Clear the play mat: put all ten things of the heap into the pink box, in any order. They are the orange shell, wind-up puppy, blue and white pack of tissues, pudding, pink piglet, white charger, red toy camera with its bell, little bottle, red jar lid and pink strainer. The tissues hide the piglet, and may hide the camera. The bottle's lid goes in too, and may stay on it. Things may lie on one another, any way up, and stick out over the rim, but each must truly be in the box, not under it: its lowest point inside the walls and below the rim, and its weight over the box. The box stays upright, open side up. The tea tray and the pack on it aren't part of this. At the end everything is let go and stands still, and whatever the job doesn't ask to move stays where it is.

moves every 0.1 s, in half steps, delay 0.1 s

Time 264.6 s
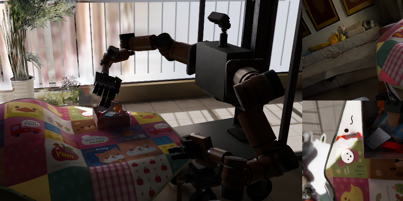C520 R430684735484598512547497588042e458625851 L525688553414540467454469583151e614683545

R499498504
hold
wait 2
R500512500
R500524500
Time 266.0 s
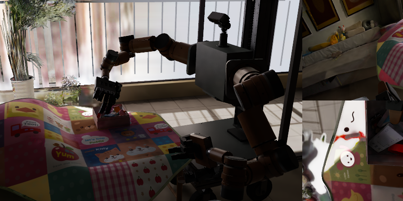C520 R430692735484598513547497588081e459629851 L525688553414540467454469583151e614683545

R500500500500500500524
R499500502500500500508
R499500502
hold
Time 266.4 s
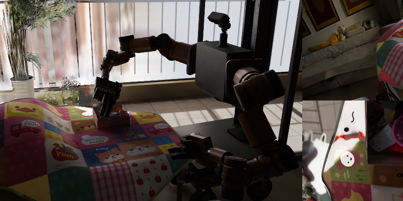C520 R430692735484598513547497588105e459629851 L525688553414540467454469583151e614683545

hold
R500450500
R500402500
R496386499499500502520
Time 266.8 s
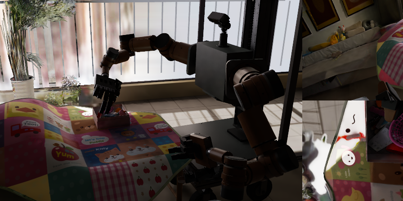C520 R430682735485598513547496588105e458624851 L525688553414540467454469583151e614683545

R496386499499500502520
R478390509501500503526e499448502
R459394519501500503520e498458495
R473438509497500501507
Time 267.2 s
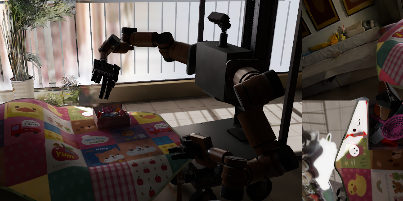C520 R425658738484598513547496588145e458615852 L525688553414540467454469583151e614683545

R491484501
hold
hold
hold
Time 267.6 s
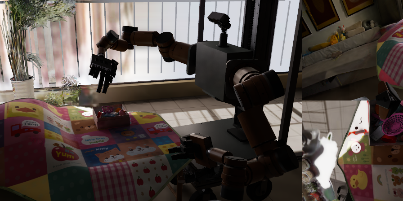C520 R425657738484598512547497588145e458613852 L525688553414540467454469583151e614683545

hold
hold
hold
hold
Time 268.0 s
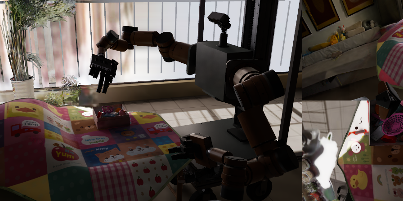C520 R425657738484598512547497588145e458613852 L525688553414540467454469583151e614683545

hold
hold
hold
hold
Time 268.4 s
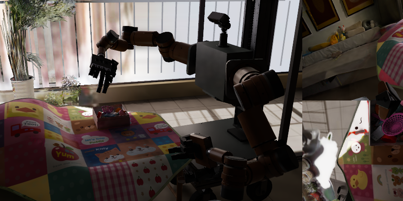C520 R425657738484598512547497588145e458613852 L525688553414540467454469583151e614683545

hold
hold
hold
